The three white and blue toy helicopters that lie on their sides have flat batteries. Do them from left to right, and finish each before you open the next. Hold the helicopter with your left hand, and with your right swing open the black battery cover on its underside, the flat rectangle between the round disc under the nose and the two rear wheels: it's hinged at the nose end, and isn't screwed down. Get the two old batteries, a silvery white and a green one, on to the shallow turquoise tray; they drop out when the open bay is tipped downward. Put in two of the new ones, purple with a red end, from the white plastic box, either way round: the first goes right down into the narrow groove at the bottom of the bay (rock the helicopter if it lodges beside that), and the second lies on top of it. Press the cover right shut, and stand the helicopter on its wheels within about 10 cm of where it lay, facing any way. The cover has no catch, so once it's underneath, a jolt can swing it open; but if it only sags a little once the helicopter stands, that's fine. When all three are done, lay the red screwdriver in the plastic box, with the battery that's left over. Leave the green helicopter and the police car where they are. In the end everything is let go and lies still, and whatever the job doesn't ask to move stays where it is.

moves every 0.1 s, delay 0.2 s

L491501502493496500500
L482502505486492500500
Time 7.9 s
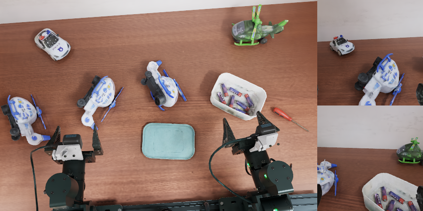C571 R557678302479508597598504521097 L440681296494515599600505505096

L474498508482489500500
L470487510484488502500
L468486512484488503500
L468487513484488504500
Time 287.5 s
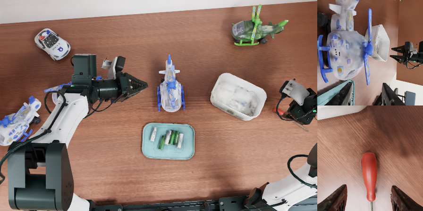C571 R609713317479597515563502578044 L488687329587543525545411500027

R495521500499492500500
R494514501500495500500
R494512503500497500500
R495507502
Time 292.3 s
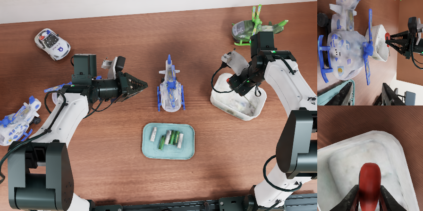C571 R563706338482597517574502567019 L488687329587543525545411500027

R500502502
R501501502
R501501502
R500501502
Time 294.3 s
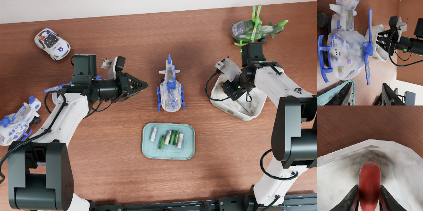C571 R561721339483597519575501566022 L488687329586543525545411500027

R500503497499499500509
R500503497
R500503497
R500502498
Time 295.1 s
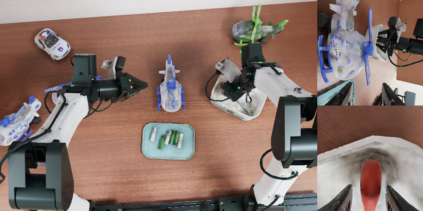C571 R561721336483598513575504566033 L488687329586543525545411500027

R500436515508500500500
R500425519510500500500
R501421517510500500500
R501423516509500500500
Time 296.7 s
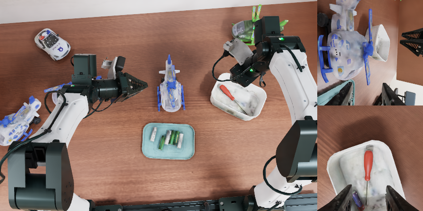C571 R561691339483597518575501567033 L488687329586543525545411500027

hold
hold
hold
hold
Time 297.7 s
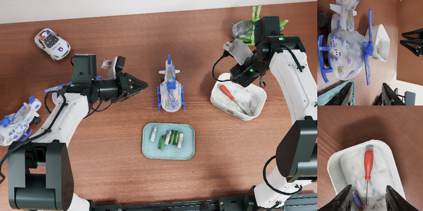C571 R561691339483597518575501567033 L488687329586543525545411500027

done
